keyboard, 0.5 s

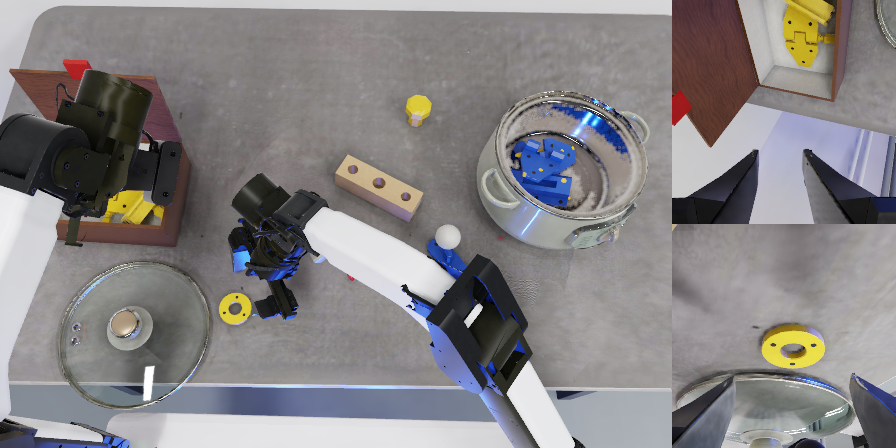R -131 825 258, -45 87 -20, 42 1 -91, 69. L -299 575 333, -44 77 46, -19 42 -89, 27. Camera 882, 1 91 41, 100 -1 0

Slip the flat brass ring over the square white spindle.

R> a12 f27 s7
